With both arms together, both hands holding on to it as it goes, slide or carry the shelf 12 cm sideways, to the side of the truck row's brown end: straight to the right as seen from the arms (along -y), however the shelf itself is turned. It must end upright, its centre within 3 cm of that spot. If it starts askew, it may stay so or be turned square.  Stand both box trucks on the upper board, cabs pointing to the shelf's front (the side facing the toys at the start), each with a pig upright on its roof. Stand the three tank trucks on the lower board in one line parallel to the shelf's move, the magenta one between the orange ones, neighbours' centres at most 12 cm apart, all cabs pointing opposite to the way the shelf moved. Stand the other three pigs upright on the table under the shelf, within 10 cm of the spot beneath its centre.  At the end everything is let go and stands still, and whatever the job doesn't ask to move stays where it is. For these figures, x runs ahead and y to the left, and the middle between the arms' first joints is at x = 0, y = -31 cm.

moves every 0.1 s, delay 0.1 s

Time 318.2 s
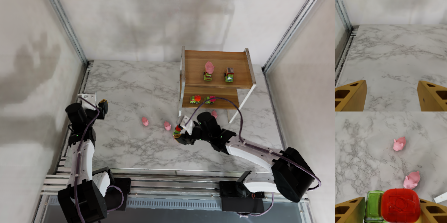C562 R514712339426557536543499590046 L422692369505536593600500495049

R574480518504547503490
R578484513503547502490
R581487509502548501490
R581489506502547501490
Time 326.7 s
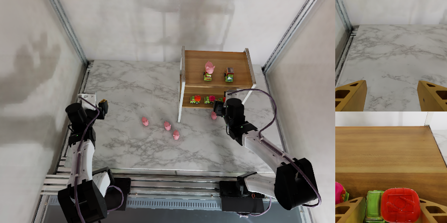C562 R568701375501548588600501498046 L422692369505536593600500495049

R507495500502502498490
R507495500
R507495500
R507495500
R507495500
R507495500
R507495500
R506495500
R506495500
R504495499
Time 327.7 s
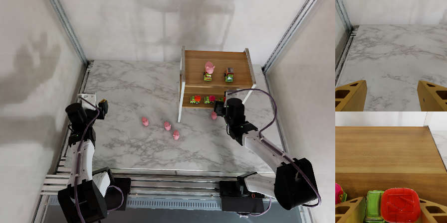C562 R569701376502548588600500498046 L422692369505536593600500495049

R504495499
R504495499
R504496499
R504496499
R504496499
R504495499
R504495499
R503496499
R503496499
R503496499
R503496499
R503496499502501500515
R503496499502501500515
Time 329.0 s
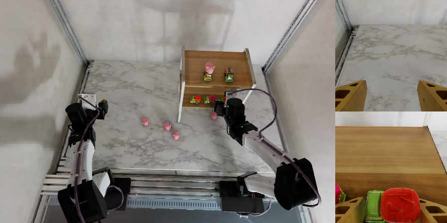C562 R569701376502548588600500498047 L422692369505536593600500495049

R503496499502501500511
R502496499
R502497499
R502497499
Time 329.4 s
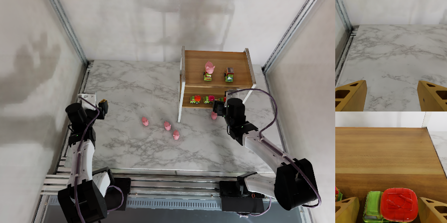C562 R569701376502547588600499498059 L422692369505536593600500495049

R502497499
R502497499
R502497499
R502497499
R501497500
R501498500
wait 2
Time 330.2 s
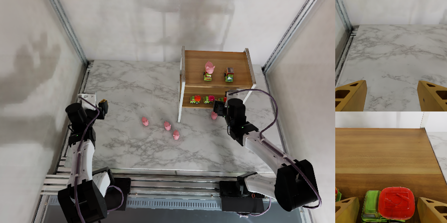C562 R570701375503547588600499497059 L422692369505536593600500495049

hold
R500498501
R502498485499501500500
R505498469496503499500
R505490449496504499500
R504486437496504499500
R485493442497501500500
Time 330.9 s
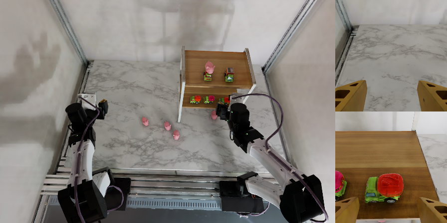C562 R571696369505545589600499495059 L422692369505536593600500495049

R467502452497498500500
R447517468494494499500
R440524478494493499500
R436523485495493499500
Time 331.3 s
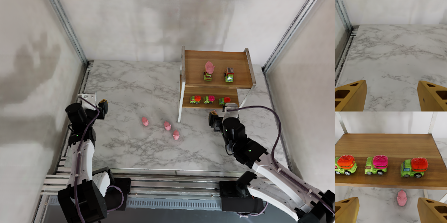C562 R556690352494540591600502505059 L422692369505536593600500495049

R432516489498493501500
R428507494501492504500
R424499498504491507500
R423503502504490508500
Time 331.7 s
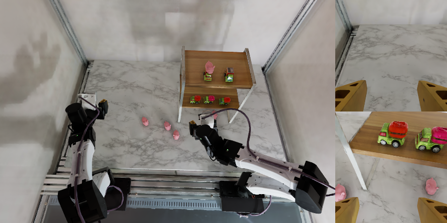C562 R535701348485547587598497518059 L422692369505536593600500495049

R421509503503489507500
R422515505502488506500
R421517506502487506500
R421522508502485505500
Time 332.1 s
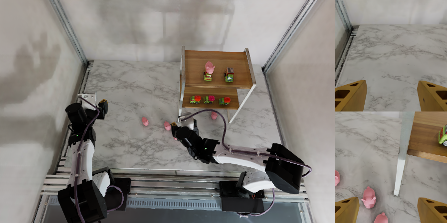C562 R514708350476546586596498528059 L422692369505536593600500495049

R421526509501484504500
R421529509501484503500
R421531508500483503500
R430528505500485502500
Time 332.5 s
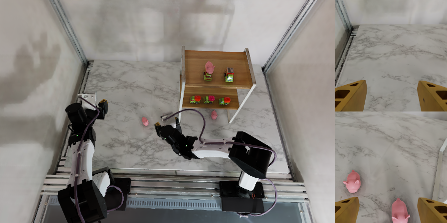C562 R494718356467545583592498538059 L422692369505536593600500495049

R439526502499486502500
R453521499499489501500
R461517497499491501500
R472513494499493501500
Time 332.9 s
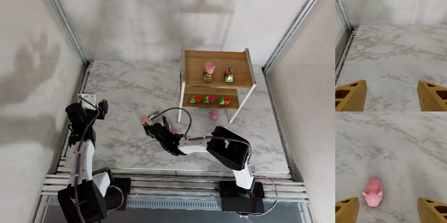C562 R481725360460544580589499546059 L422692369505536593600500495049

R479511493499494500500
R483510491498494500500
R484510491498495500500
R484510491498495500500
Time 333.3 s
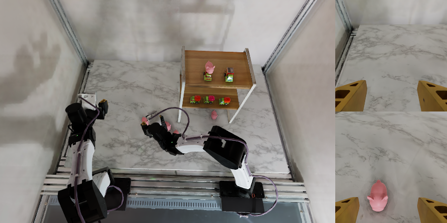C562 R478726360458544580588499547059 L422692369505536593600500495049

R485510492498495500500
R485510492498495500500
R485510492498495500500
R485510492498495499500
R486510492498496499500
R486510492498496499500
R486510492498496499500
R486510492498496499500
R486510492498496499500
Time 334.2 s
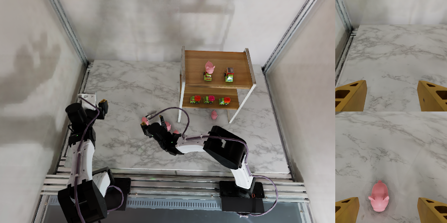C562 R478726360457543579588499548059 L422692369505536593600500495049

R488511492498496499500
R494510494498497499500
R498507497
R499503499
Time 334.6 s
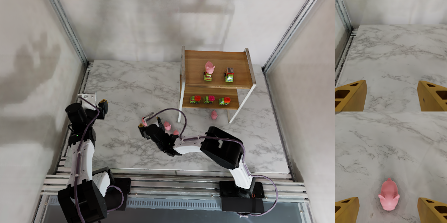C562 R474727358455544577586500551059 L422692369505536593600500495049

R500503500
R500502500
R500503500
R500503500
R500503500
R500503500
R500503500
R500502500
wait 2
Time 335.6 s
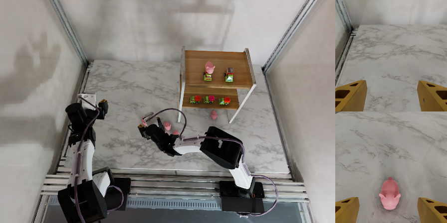C562 R474728358454545577586500551059 L422692369505536593600500495049

hold
R499505508
R498510516500502500500
R494518523
R493522526501503501500
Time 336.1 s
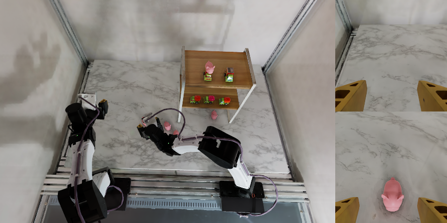C562 R472730359454545576586500552059 L422692369505536593600500495049

R496522525501503501500
R497519520502502502500
R498512514
R498508511502501503500
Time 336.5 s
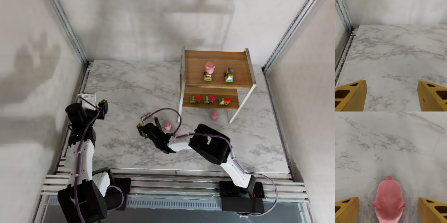C562 R471740364457547577587499550059 L422692369505536593600500495049

R500504509502501502500
R501502509
R499499505501500502500
R498499501
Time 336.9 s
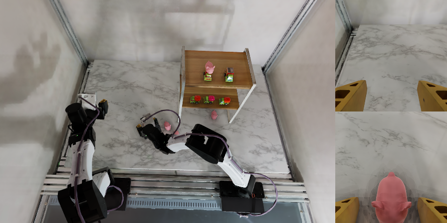C562 R470743365456546577586499550059 L422692369505536593600500495049

R499499501
R499499502
R501499504
R501499504
R501499503
R501499503
R501499504
R502499504
R502499504
R501499504
R502499504
R501499503
R501499503
R502499503
R502499504
R502499504501501501460
R502499504501500501460
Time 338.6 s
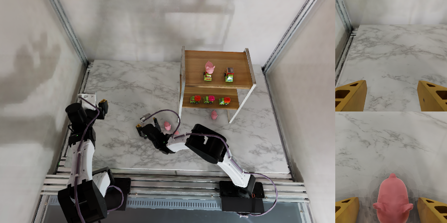C562 R470743365455546577586499550050 L422692369505536593600500495049

R502499503501500501479
R502499503
R501500503
R502500503
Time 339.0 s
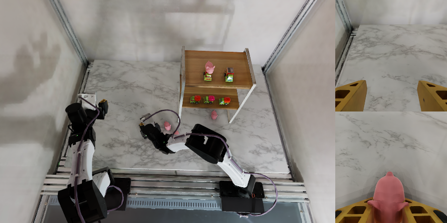C562 R469742365455546577586500551021 L422692369505536593600500495049

R502482502501501500500
R503465502
R506442503
R509418505502503501500
R525420497503509503500
R543436489503515503500
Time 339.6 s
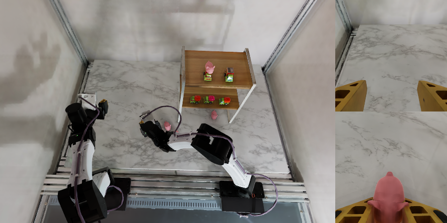C562 R470732364456547577586499551021 L422692369505536593600500495049

R564463480502519501500
R576486471500521498500
R579493472500521498500
R579488477502522501500
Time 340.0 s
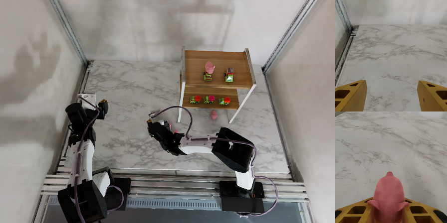C562 R485720357465545582592500539021 L422692369505536593600500495049

R579488486504523503500
R580493491504523504500
R579503498504522503500
R578510503504521503500
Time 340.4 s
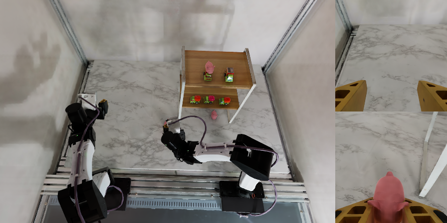C562 R506720350479544587597500523021 L422692369505536593600500495049

R573513511505521504500
R571513518506521506500
R554513527506516506500
R538516533506510505500
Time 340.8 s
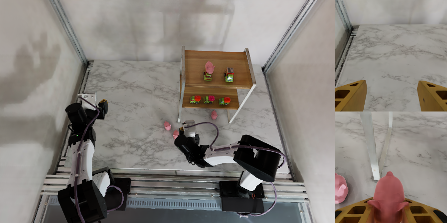C562 R527728352494545589600498507021 L422692369505536593600500495049

R522518532505506503500
R514521526503502500500
R509514518502501500500
R508508514502501500500
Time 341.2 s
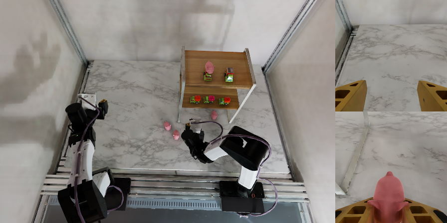C562 R534737361501543590600499499021 L422692369505536593600500495049

R506500510
R503496507
R503494505
R503495504
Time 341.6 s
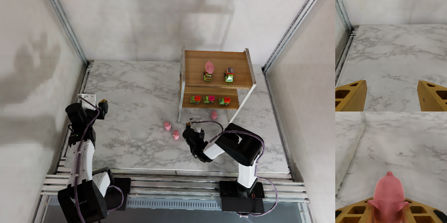C562 R535739363501543590600499500021 L422692369505536593600500495049

R505496503
R505497503
R505497503
R505497503
R505497503
R505497503
R505497503
R504498502
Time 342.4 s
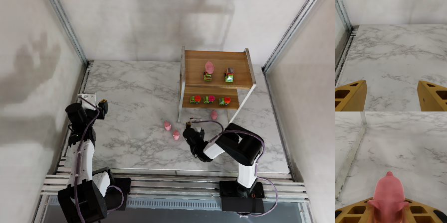C562 R535738364501542591600499499021 L422692369505536593600500495049

R503498501
R502498500
R502499500
R502499500
R502499500
R502499500
R502499500
R502499500
R502499499
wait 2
R500500505
R499501511500499500500
R499504521
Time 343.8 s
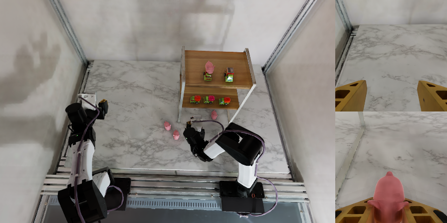C562 R536738365502541591600499498021 L422692369505536593600500495049

R497506527
R496508528
R495508526
R494507520500498501500
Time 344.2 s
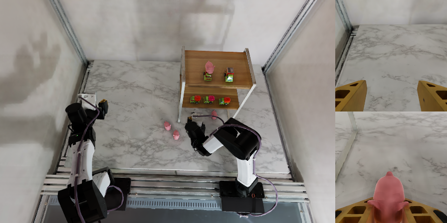C562 R538739372504541591600499497021 L422692369505536593600500495049

R494507515
R494505509
R495504507
R496503505
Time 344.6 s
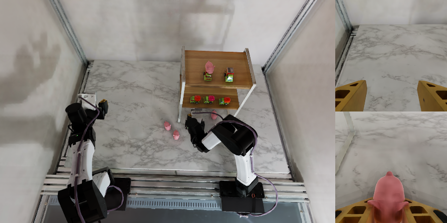C562 R538741377503541591600499497021 L422692369505536593600500495049

R495503503
R495503502
R495502502
R495502502
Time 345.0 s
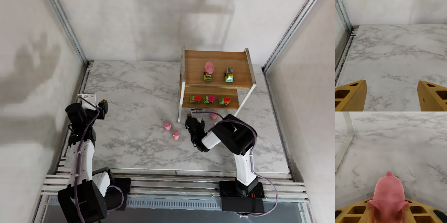C562 R538741378503541591600499497021 L422692369505536593600500495049

R495502502
R495502501
R496502501
R496502501
R496502501
R496502501
R496502501
R496502501
R497502501
R498501501
R498501501
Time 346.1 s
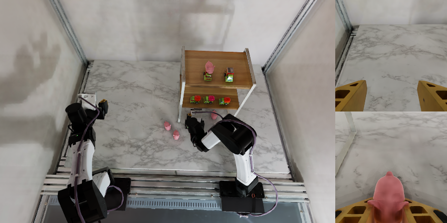C562 R537742378502541591600500498021 L422692369505536593600500495049

R498500501
hold
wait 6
R500501500500500500533
R500500500500500500533
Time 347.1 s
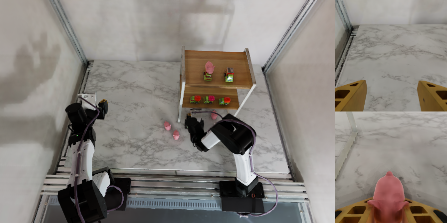C562 R537742378502541591600500498021 L422692369505536593600500495049

R500500500500500500518
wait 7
R503498486500502500500
R505497473499503499500
R509491454498504498500
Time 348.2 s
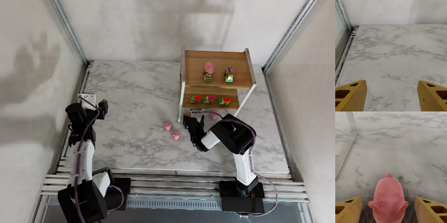C562 R537742378502542591600500498054 L422692369505536593600500495049

R511484439497504496500
R505465440498504497500
R502450448499506499500
R494447455499506500500
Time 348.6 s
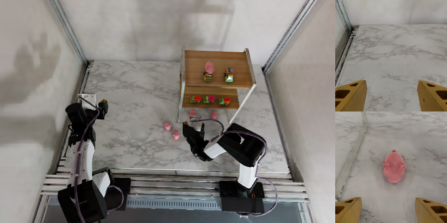C562 R535738364500543590600498501054 L422692369505536593600500495049

R489455457497507498500
R480481458495506495508
R477503456495506492508
R484520460496505491505
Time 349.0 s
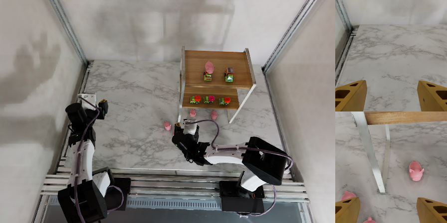C562 R523719352496542591600507502057 L422692369505536593600500495049

R490529467498504491500
R499523477500504492500
R500512485501504494500
R502504491501503496500
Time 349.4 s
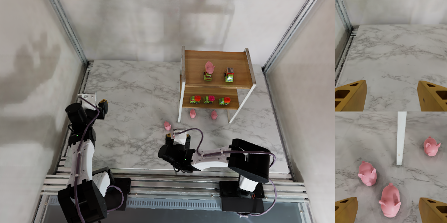C562 R513727341496548588600502503062 L422692369505536593600500495049

R505502493501502497500
R509502494501502496500
R509502495501502495500
R510502495501502494500
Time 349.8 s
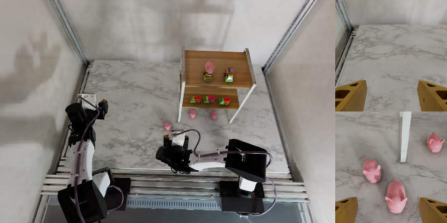C562 R511728340496549587600504502062 L422692369505536593600500495049

R509502495501501494500
R509501495501501495500
R508501495502501495500
R508501495502501495500
